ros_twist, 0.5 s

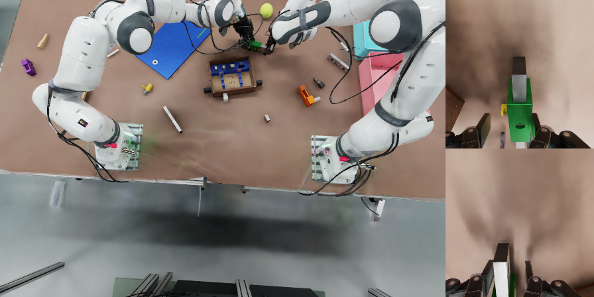R 513 -175 28, 3 26 -97, -98 22 2, 38. L 528 -99 47, -12 -47 -87, 97 -22 -1, 52. Camera -246 9 1035, 22 1 -98, 6 -100 0

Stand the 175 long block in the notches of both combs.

right_twist: {linear: {x: 0.000, y: 0.001, z: -0.002}, angular: {x: 0.00, y: 0.00, z: 0.00}}
right_gripper: {position: 0.038}
left_twist: {linear: {x: 0.001, y: 0.000, z: 0.000}, angular: {x: 0.00, y: 0.00, z: 0.00}}
left_gripper: {position: 0.052}
